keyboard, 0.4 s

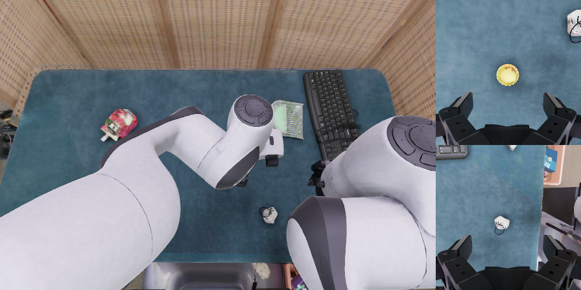R 212 564 77, 2 100 -5, 1 -6 -100, 85. L 60 717 213, 0 100 0, 1 0 -100, 85. Camera 847, 0 93 36, 100 0 0

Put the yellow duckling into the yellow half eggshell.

esc
